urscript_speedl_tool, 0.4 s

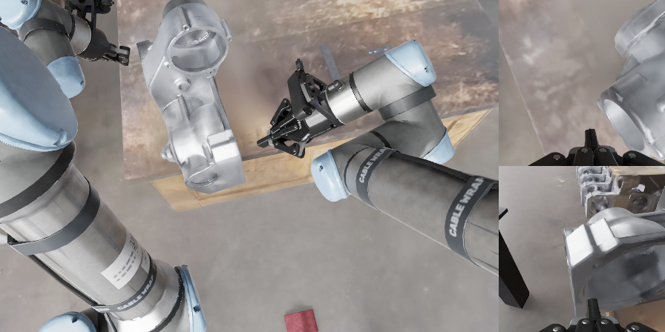R -13 634 342, -78 63 -8, -11 0 99, 0. L -364 679 616, 19 90 39, 96 -10 -26, 0. Camera 792, -6 91 42, 100 7 0

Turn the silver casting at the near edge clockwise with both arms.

speedl(in_tool([0.016, 0.000, 0.036, 0.00, 0.00, 0.00]), a=5) # right
rq_move(254) # right
speedl(in_tool([0.014, 0.027, 0.024, 0.00, 0.00, 0.00]), a=5) # left
rq_move(255) # left
